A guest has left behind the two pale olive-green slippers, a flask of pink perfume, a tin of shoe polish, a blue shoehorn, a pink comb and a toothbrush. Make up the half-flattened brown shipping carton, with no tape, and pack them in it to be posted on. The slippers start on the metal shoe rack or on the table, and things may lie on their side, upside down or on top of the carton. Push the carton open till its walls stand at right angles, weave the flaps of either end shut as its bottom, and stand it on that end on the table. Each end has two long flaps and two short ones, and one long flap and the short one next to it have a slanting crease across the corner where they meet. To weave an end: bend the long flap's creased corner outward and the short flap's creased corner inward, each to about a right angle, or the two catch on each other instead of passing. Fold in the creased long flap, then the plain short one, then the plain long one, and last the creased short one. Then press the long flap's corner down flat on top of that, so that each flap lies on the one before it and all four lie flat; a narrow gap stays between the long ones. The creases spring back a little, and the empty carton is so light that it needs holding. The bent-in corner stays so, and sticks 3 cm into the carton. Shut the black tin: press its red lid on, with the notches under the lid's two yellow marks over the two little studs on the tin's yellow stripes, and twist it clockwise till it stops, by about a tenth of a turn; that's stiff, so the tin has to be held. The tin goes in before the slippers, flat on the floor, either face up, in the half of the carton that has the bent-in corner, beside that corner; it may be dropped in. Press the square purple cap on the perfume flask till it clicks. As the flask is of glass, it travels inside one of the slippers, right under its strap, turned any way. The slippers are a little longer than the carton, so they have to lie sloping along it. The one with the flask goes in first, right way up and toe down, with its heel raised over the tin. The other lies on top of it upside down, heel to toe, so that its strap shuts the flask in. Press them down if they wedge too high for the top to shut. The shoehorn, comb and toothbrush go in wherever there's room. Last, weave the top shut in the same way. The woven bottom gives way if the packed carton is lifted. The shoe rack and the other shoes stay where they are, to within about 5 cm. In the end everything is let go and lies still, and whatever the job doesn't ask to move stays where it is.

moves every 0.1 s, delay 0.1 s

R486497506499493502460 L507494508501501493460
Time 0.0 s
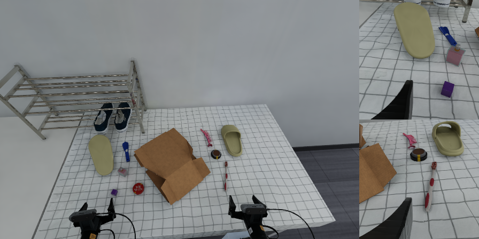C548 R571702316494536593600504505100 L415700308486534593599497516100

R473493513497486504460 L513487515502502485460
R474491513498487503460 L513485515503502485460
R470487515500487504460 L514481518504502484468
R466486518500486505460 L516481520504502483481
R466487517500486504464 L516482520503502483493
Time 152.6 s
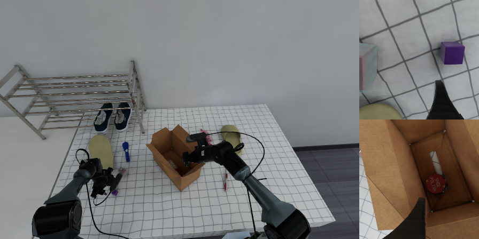C548 R514675348459583538588525540075 L413720329500600496472496404045

L499500505
L500500504
L500500502
hold
hold
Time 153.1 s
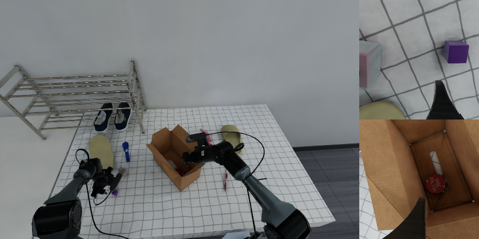C548 R514675348459583538588525540075 L413720330500600498473498404045

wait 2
L507508497500499500500
L513514496500498500500
L517517494
L517516494499497500500
L514514494
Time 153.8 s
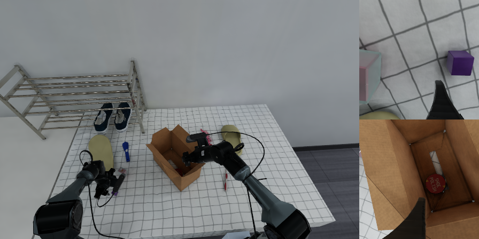C548 R514675348459583538588525540075 L417724330500600499475499403045

L509513495
L506512496
L504511497
L504511497
L504511497
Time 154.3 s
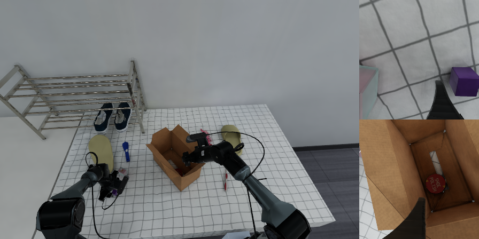C548 R514675348459583538588525540075 L419728329500600499476499403045

L504510497
L503507497
L503505497
L502503496
L502503496
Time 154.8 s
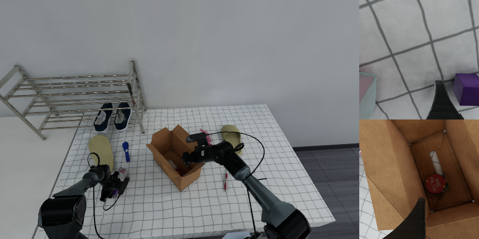C548 R514675348459583538588525540075 L419730329500600499476499403045

L502502496
L502502497
L502502497
L501501498
hold
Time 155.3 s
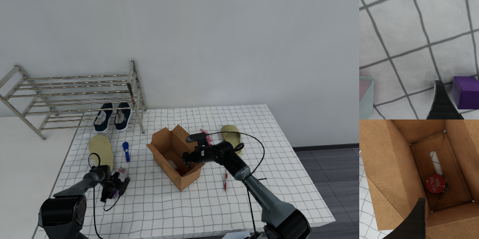C548 R514675348459583538588525540075 L420731328500600498476498403045

hold
hold
L500500500500500500460
L500500500500500500460
L500500500500500500469
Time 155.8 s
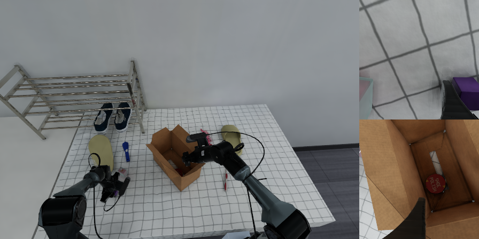C548 R514675348459583538588525540075 L420731328500600498476498403021

L500500500500500500479
L500500500500500500479
L500500500500500500479
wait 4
L500481503501501500490
L500462507
L501450523505507500490
L501449535507512500490
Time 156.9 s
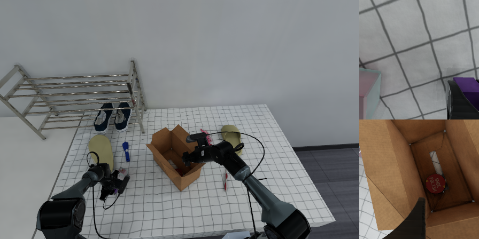C548 R514675348459583538588525540075 L420723332500600500476500403021

L501460541507512500490
L500471540505510500490
L501481534502507500490
L500489522500504500490
L500493518
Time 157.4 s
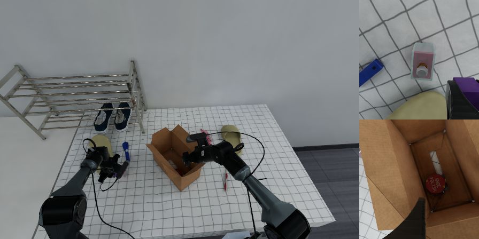C548 R514675348459583538588525540075 L420712347500600508465507407021

L500496517
L500497518
L500496516
L500496513
L500496510
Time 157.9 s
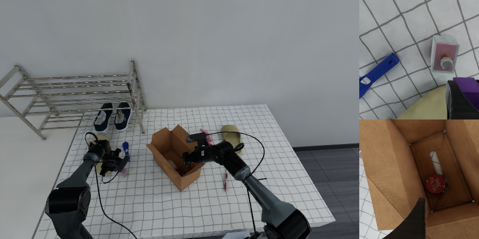C548 R514675348459583538588525540075 L419712354501600507464507407021

L500496509
L500496509
L500496509
L500496507
L500496504
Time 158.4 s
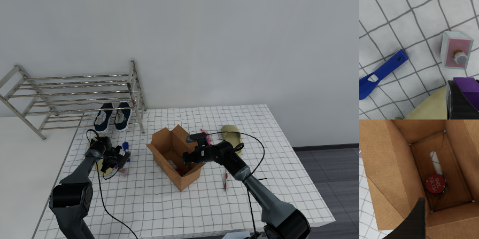C548 R514675348459583538588525540075 L419712358501600507464507407021

L500496501
L500496500
L500496500
L500497501
L500498501
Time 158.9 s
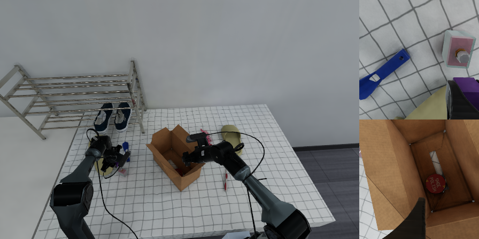C548 R514675348459583538588525540075 L419712358501600507464506407021

hold
hold
hold
L505500496498501501490
L509501493495502501490
L510501491494502501490
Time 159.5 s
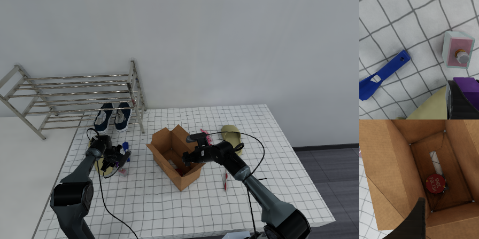C548 R514675348459583538588525540075 L421711357501600505462505408021

L508501492494501501490
L505501494495500501490
L503504496497500501490
L502506497
L501508498
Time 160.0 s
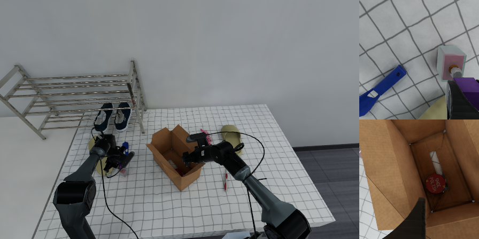C548 R514675348459583538588525540075 L424712356501600499460500409021

L501509498
L499508499
L499506500
L498504500
L498504500
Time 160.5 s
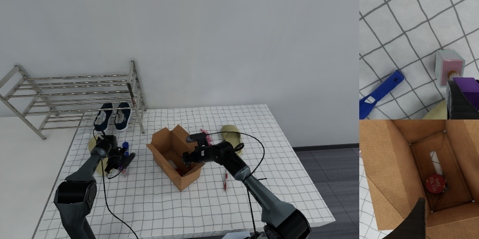C548 R514675348459583538588525540075 L425713355501600498460498409021

L498504500
L498503500
L498503500
L498502500
hold
hold
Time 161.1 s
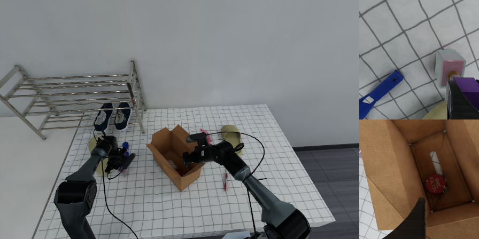C548 R514675348459583538588525540075 L424714355500600498460498408021

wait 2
L501501500
L503503500
L503506500
L502508500
L501508500
L500508500
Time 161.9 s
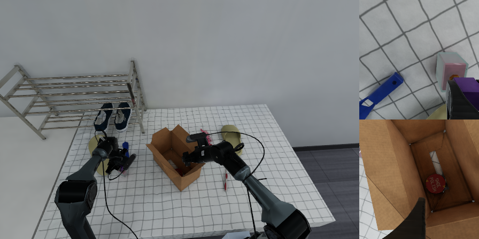C548 R514675348459583538588525540075 L425716355500600498460498408021

L500509500
L500510500
L500513500
L500516499
L500515498
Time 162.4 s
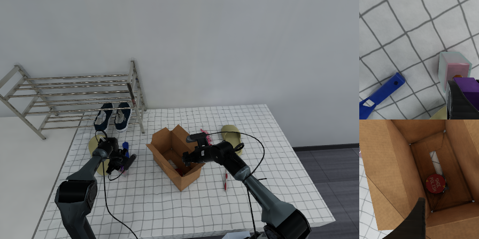C548 R514675348459583538588525540075 L425718355500600499460499408021

L500511499
L500509500
L500509499
L500509498
L500508498
L500508498
L500508498
L500508498
L500508498
L500508498
L500508498
L500511498
L500514498
L500516498
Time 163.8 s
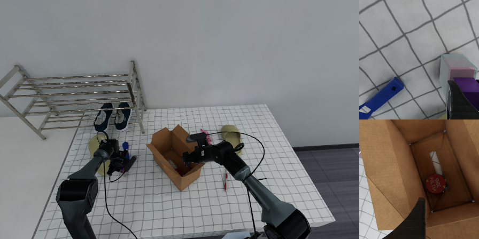C548 R514675348459583538588525540075 L425720355500600499460500408021

L500516498
L500516498
L500516498
L500516498
L500515498
L500515498
L500516498
L500516498
L503496495
L506477491497501500490
L514475479497504500490
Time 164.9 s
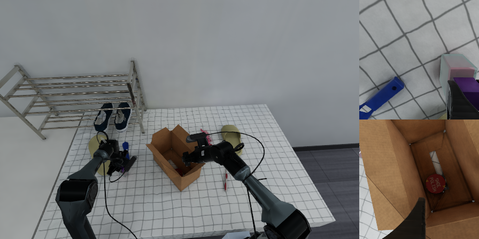C548 R514675348459583538588525540075 L425719355500600499460499408021

L522475470498506500490
L523480469500506500490
L523488465500506500490
L522492463500507500490
L523494462500507500490
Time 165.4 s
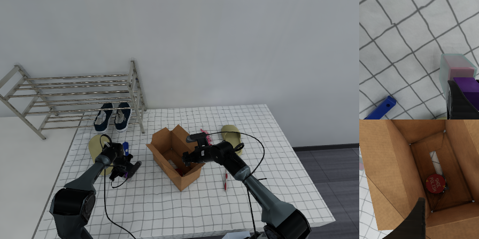C548 R514675348459583538588525540075 L435713342500600497452497412021

L517495475501505499490
L521496479502506499490
L527496479502509499490
L533496475502511499490
L525496481501508499490
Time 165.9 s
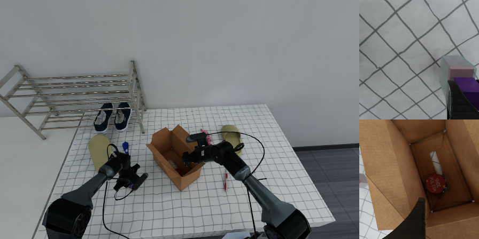C548 R514675348459583538588525540075 L446713330499600496442497419021

L526496483501508499490
L531496483501509499490
L537496480501511499490
L528496485501508499490
L528495484501508499490
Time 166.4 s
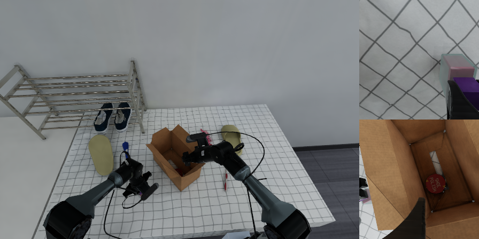C548 R514675348459583538588525540075 L458713323498600496431496428021

L530495481501510499490
L534495478501511499490
L527495483501509499490
L522499486501507499490
L519503488501506499490
